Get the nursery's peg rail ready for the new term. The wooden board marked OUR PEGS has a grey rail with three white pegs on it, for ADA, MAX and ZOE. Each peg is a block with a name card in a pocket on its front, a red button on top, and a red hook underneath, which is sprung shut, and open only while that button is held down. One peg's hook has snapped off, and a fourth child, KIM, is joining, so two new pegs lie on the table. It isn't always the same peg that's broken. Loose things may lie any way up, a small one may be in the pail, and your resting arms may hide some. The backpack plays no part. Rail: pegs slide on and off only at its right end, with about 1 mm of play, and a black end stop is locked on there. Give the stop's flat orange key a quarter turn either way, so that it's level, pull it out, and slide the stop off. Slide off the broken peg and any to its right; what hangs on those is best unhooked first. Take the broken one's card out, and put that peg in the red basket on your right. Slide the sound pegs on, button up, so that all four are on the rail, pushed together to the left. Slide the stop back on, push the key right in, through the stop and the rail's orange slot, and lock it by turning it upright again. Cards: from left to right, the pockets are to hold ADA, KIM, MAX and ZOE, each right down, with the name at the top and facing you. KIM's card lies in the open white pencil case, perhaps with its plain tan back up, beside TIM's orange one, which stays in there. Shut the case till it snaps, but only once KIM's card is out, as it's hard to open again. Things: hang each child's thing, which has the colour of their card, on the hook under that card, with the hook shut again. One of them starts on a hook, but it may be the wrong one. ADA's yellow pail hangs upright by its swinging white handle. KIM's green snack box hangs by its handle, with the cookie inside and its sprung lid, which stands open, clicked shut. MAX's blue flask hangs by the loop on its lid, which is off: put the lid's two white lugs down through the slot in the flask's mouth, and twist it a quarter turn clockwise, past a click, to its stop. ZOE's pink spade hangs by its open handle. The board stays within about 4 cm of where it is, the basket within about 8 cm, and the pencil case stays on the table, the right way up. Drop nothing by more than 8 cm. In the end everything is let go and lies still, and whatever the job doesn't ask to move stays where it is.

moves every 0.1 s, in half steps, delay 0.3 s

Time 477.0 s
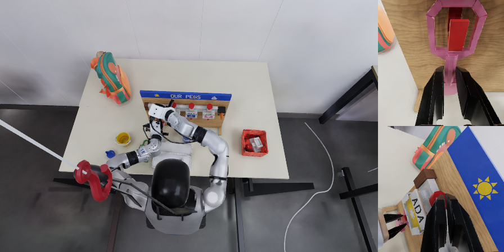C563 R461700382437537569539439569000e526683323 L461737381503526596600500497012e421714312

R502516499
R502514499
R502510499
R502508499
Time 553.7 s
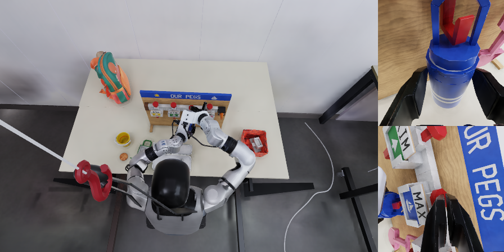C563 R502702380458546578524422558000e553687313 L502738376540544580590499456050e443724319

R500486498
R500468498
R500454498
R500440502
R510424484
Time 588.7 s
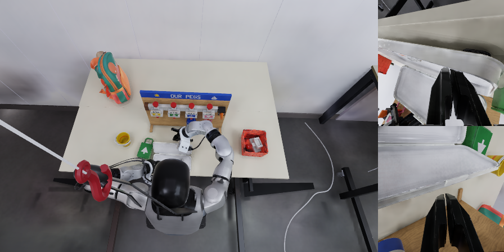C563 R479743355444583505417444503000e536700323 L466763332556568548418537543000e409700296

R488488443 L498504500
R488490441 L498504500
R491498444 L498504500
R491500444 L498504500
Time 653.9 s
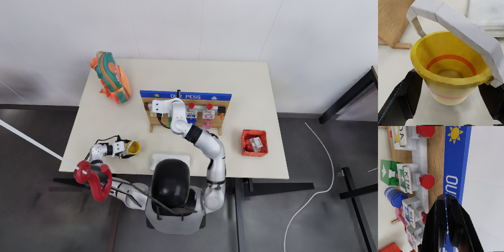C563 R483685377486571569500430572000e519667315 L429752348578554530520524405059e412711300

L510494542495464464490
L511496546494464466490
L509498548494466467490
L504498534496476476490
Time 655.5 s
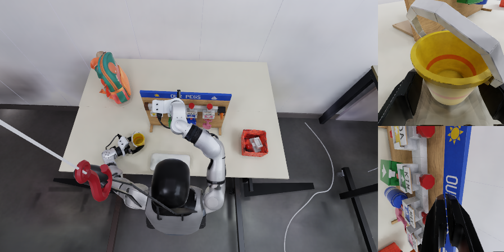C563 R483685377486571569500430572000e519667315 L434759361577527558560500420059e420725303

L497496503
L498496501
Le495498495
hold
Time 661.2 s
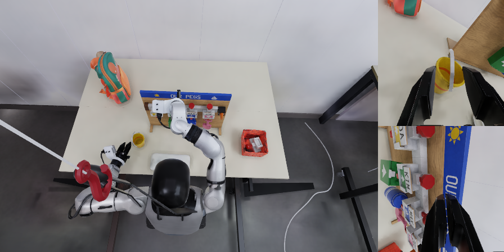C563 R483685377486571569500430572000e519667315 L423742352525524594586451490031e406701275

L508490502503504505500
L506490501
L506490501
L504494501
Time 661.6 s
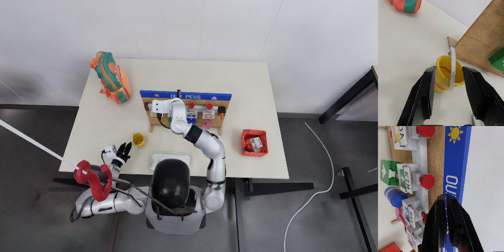C563 R483685377486571569500430572000e519667315 L423743352525525594586451490031e406702274

hold
hold
hold
hold
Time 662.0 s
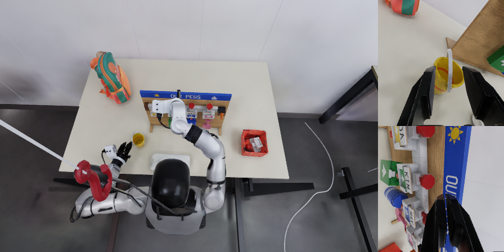C563 R483685377486571569500430572000e519667315 L424742352526524594587452489031e406702274

L506502516
L511502530
L513510532498502500500
L507520522494502500500
L506518518496502501500e504532501
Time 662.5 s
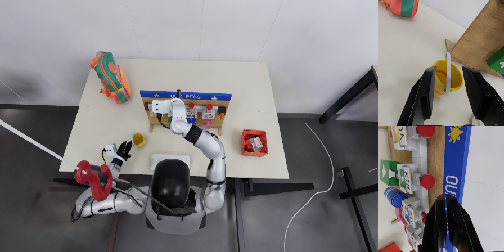C563 R483685377486571569500430572000e519667315 L425740355526521594586451487031e406704274

L504514516e504532499
L505510514
L504502517
L504504517
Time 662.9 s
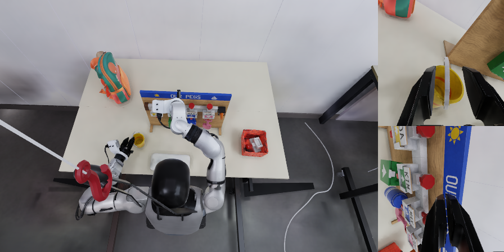C563 R483685377486571569500430572000e519667315 L426742358527523594586450488031e406708276

L506508516
L504508509
L501506502
L500504500e503510495
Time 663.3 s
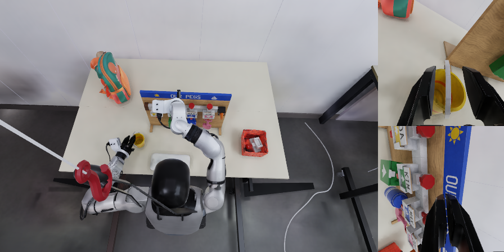C563 R483685377486571569500430572000e519667315 L427742361527522594586451487031e407711277

L502502500498502501469e503510495
L500500502500502502469
L499494504501500502483
L500496502500500500495
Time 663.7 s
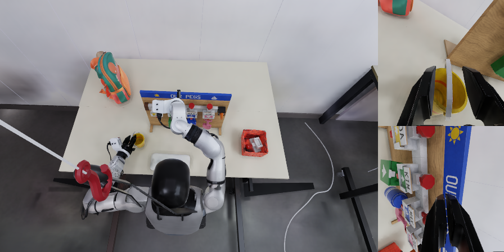C563 R483685377486571569500430572000e519667315 L427744362527523593586451488024e407713278

L501496502500500500495
L502496500500500498495
hold
hold
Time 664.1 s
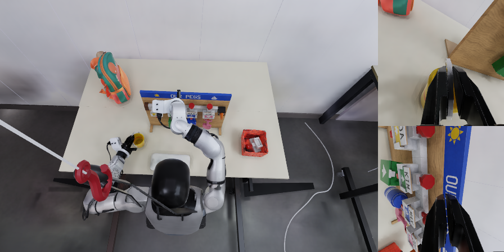C563 R483685377486571569500430572000e519667315 L427744362527524593587452488006e407713277

hold
hold
hold
L506498500502500517495
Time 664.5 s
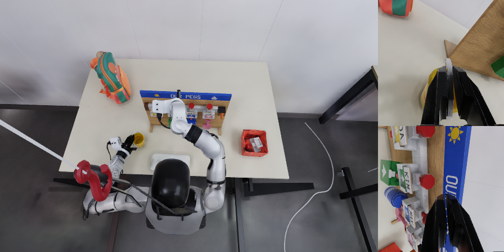C563 R483685377486571569500430572000e519667315 L427743362527524593586451487006e407713277

L511496499504500532495
L517492498508502543495
L519496497507502545495
L519496497507502547495
L519496497509502548495
L516492496506494543495
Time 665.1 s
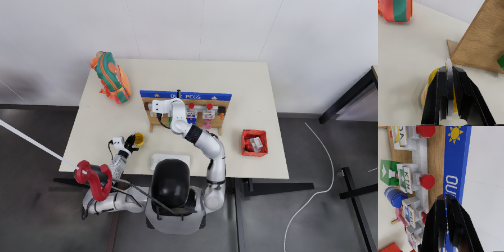C563 R483685377486571569500430572000e519667315 L429742362521526594595470487006e407712278

L513488497505488536495
L504490501502476523495
L497496503501466511495
L491500502499458504495
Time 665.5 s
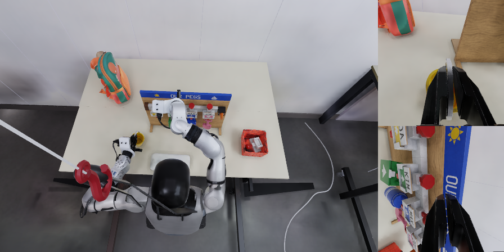C563 R483685377486571569500430572000e519667315 L431740362511527596599495490006e407712279

L490504499498456501495
L490504499497456503495
L489504501497458503495
L487506501497458503495
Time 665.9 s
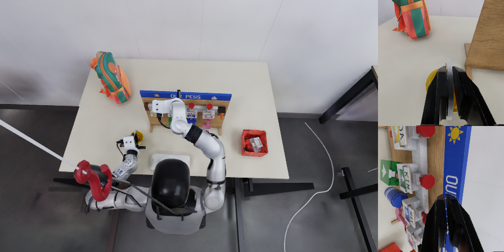C563 R483685377486571569500430572000e519667315 L430739363491526596599498510006e408716282

L488506499497458503495
L485506500499456506495
L487506501499456506495
L487510501499464506495
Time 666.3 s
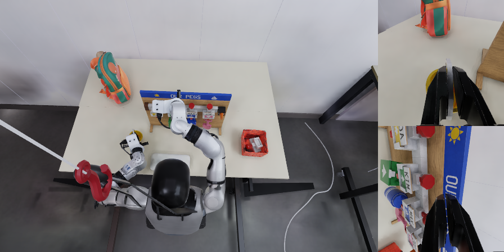C563 R483685377486571569500430572000e519667315 L428739363463528589592497539006e414725289

L492514500499472506495
L494512500499482506495e535532507
L500504502501490504495e524524502
hold
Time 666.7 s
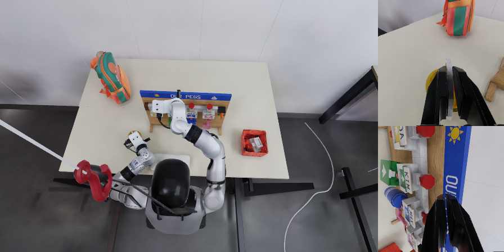C563 R483685377486571569500430572000e519667315 L426741363443529577580498560006e420731294

hold
L506500501
L506500501
L506500500
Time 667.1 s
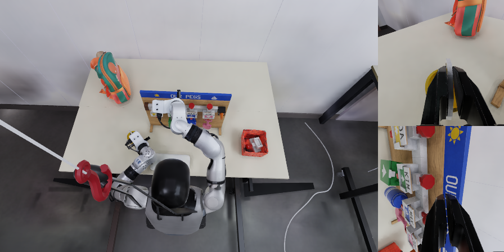C563 R483685377486571569500430572000e519667315 L425741363439528574577499564006e423734295

L506500501
L504500501
hold
hold
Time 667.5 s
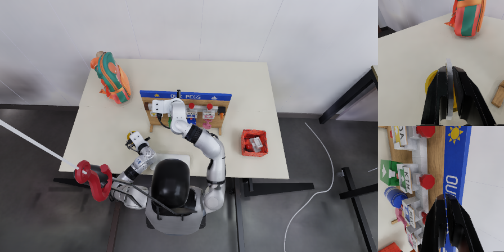C563 R483685377486571569500430572000e519667315 L425741363439527574577500564006e424734295

hold
L502500500500500500521
L502500500500500500521
L500498500500500500516
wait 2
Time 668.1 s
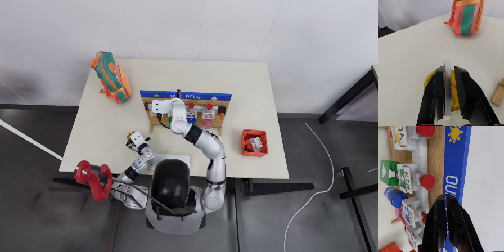C563 R483685377486571569500430572000e519667315 L426742364439527574577500563023e424734295

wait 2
L515484481
L531472460
L536462449500512500540
L522458446501518504540
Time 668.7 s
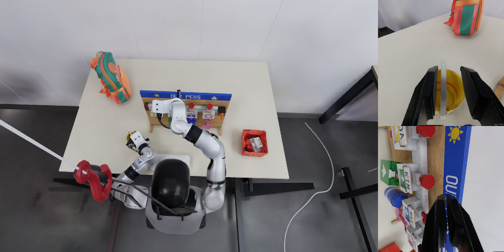C563 R483685377486571569500430572000e519667315 L426741363439527574577500563026e424734294

L500462461504530507540e470494441
L499490471500540500522
L488500481500544500510
L487500486503544497500
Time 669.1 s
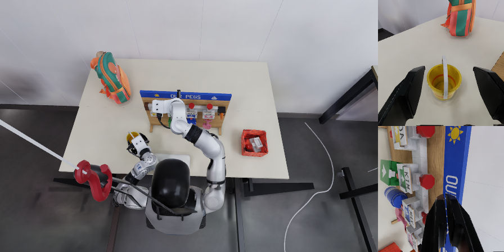C563 R483685377486571569500430572000e519667315 L431735354447527580583500555071e424736286

L488502489503544495500
L484498490505544495500
L481500493507544498500
L477502494506542500500
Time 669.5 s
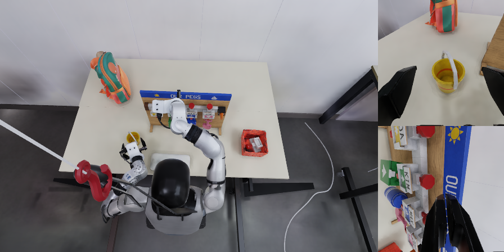C563 R483685377486571569500430572000e519667315 L429737351466529590594502534080e417730274

L476504498506542501500
L474508497506542501500
L471516499503542503500
L470524497501542502500
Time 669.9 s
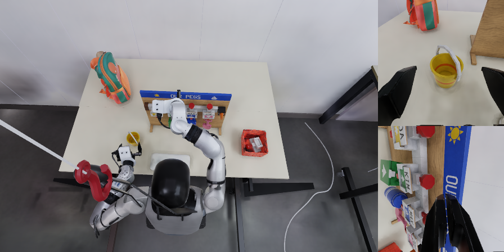C563 R483685377486571569500430572000e519667315 L426739349496529596600499504080e413720262

L469530498501542502500
L469534500500540502500
L469540500500542502500
L468550496495542503500
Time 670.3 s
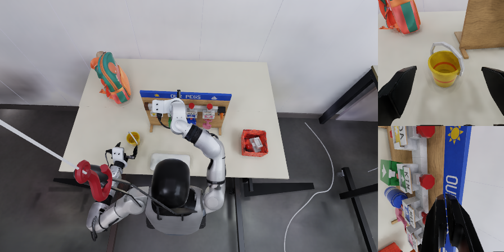C563 R483685377486571569500430572000e519667315 L423743350523526594597499477080e412718262

L472552503497538503500
L476558504493532502500
L485546502495524503500
L490544498491510502500
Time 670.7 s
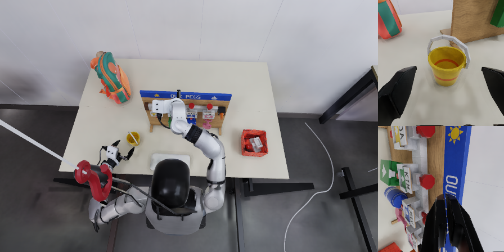C563 R483685377486571569500430572000e519667315 L420748352547524585587500451080e412722270

L500532502493502502500
L504524507
L504518507
L502516507
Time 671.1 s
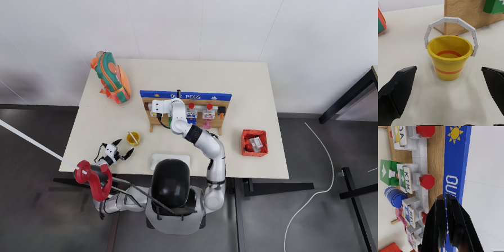C563 R483685377486571569500430572000e519667315 L419753354556526579582501442080e413726279

L502514507
L502512509
L500512506
L497510503
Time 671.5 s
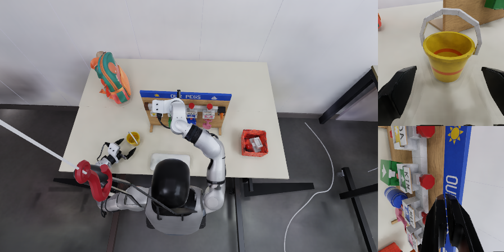C563 R483685377486571569500430572000e519667315 L421755356556527578581500442080e414727281

L496508499
L495506497
L497504497
L495504497
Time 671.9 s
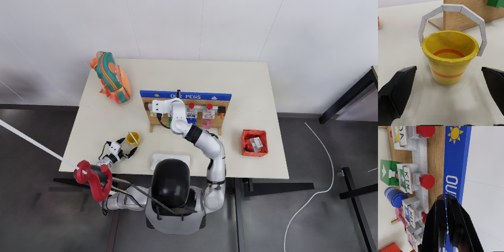C563 R483685377486571569500430572000e519667315 L422757358556527578581500442080e415728282

L495504497
L495504497
L497502497
hold
hold
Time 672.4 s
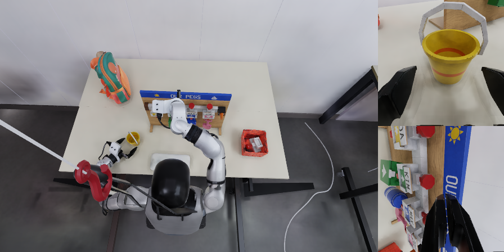C563 R483685377486571569500430572000e519667315 L422757358556528579582501442080e415728282

hold
hold
L510504511500502498500
L517508521
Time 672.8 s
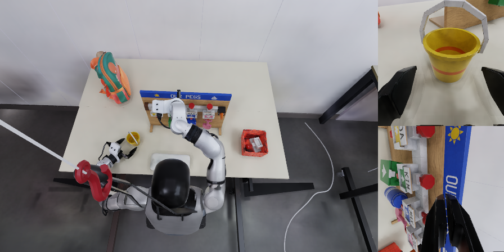C563 R483685377486571569500430572000e519667315 L422757357555527579582500442080e415728283

L519510523
L516512517
L513512514
L513508514
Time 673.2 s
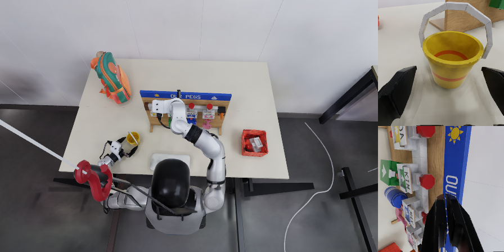C563 R483685377486571569500430572000e519667315 L423757360556526579582499442080e416729284

L511508513
L511506515
L513506516
L510506511
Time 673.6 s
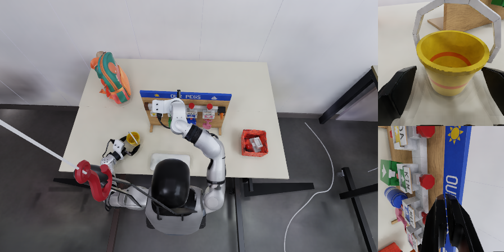C563 R483685377486571569500430572000e519667315 L426759362556526578581499442080e417730287

L507504506
L503504503
L503502503500502502460
L503502503500502502460
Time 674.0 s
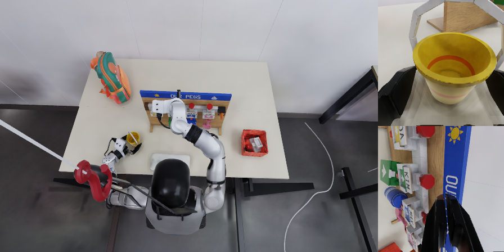C563 R483685377486571569500430572000e519667315 L427760364556526579581499442080e418730288

L505500503500502502460
L504500501500500500460
L504500501500502500460
L502500500500500500460
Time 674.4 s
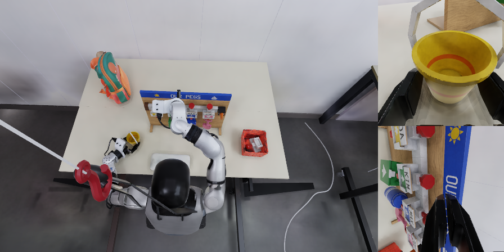C563 R483685377486571569500430572000e519667315 L427760364556527578581500442059e418730289

hold
hold
hold
hold
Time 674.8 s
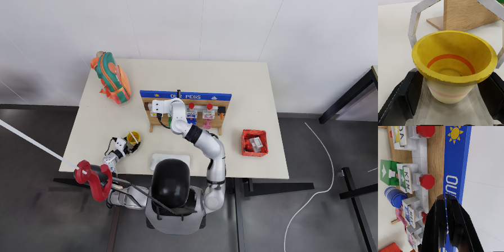C563 R483685377486571569500430572000e519667315 L427760364556527578581500442059e418730289

R476504504501500511500 L504470499
R454510511503498519500 L511440499500498500490
R448512511502498523500 L512428503
R452508511505498522500 L540434512502490499490
R452506511505498522500 L559450513500480500490
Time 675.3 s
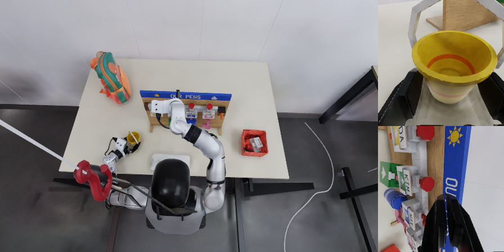C563 R481686377484570570501430571000e518668316 L427759364556529578581500442059e417730287

R446508511504498524500 L576454511500478500490
R465504510502498517500 L555464510502484500490
R463504509504498517500 L554468507500484500490
R458504510503498519500 L558472507496480501490
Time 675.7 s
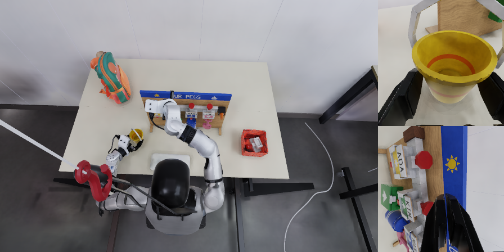C563 R472688379474565571509428569000e513672317 L434750364550531581585500448059e413725282

R450508510503496521500 L571468506496480501490
R461504507502496517500 L555474504498486501490
R482500506501498511500 L545482501495488503490
R492500500 L538484504498488501490
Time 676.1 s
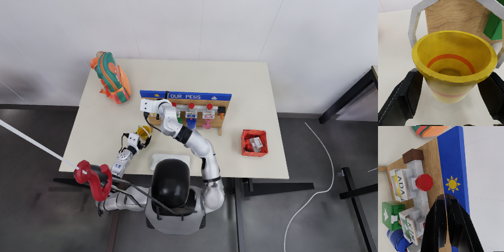C563 R465689381467561572516428568000e510674318 L445745366540531586591500458059e413726282

R496500499 L538482504498490501490
R495500497 L531488500498490501490
R497502497 L525488500498492501490
R495502497 L522490502500494500490
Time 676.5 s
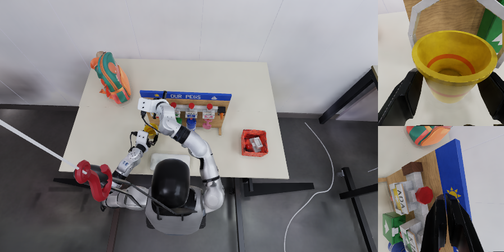C563 R462689382463558573520429567000e508676318 L454741367532534589594501466059e415728287

R497500497 L518492502500496500490
L516490502500494500490
L516490502
L518490502500496500490
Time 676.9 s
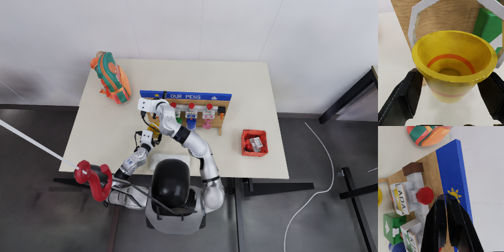C563 R462690382463558572520429567000e508676318 L458740367528535589595501470059e417729290

L512492501
L508492502
L502494500
L501494502
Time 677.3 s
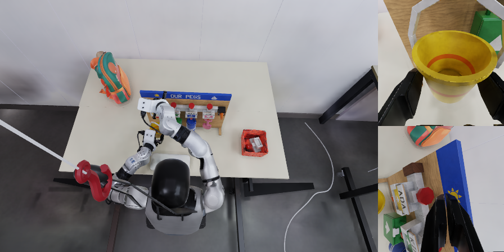C563 R462690382463558572520429567000e508676318 L460739367525536590596502472059e419730292

L501494502
L501494502
L501494502
L501494502
L501496502
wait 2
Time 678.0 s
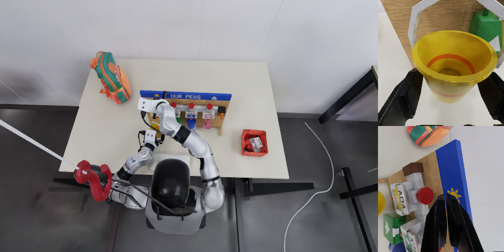C563 R462690382463558572520429567000e508676318 L461739367525536590596502472059e419731293

R498522500 L498496510
R496538499 L498496516502498499490
R494536499 L496500516
R495528497 L496502516
R498526500 L498502516
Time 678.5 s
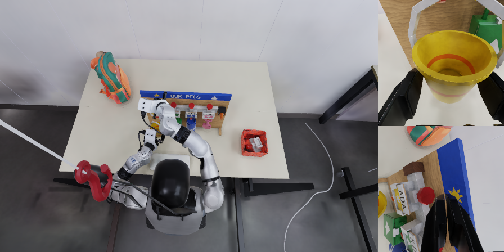C563 R462693382463558572520429568000e508677319 L461737369526535590596501472059e420731294

R498528500 L498500518502498500490
R496516499 L498504510
R499518498 L497504505
R499522498
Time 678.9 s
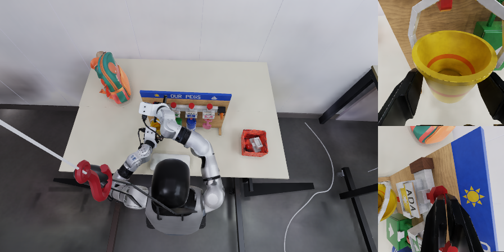C563 R461697382463557573520428567000e510680321 L461737371525534591596500473059e421731295

R499524498
R499526498
R499526498
R497522497
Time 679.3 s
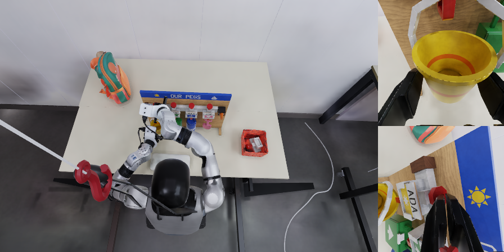C563 R461699382463557573520428566000e511682321 L460737372525534591596500474059e421731296

R499516498
R497512497
R497512497
R499510498
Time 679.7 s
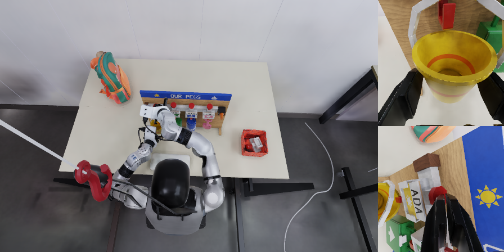C563 R461701382463557573520428566000e511683322 L460737372525534591596501474059e421731296

R497510495
R497510495
R499508498
R499506498
R499506498
R499504498
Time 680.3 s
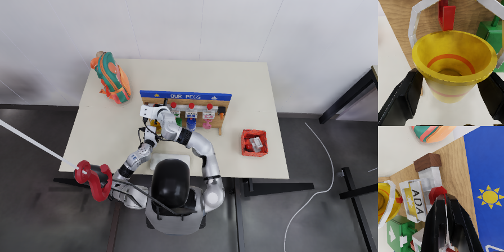C563 R461702382463557573521428566000e511684322 L460738372524534591596501474059e421731296

R499504498
R499504498 L500500506
R499504498 L501500513
R500504500 L500498515
R500504500 L500498515
R499504498 L500498516
R497504497 L502498515
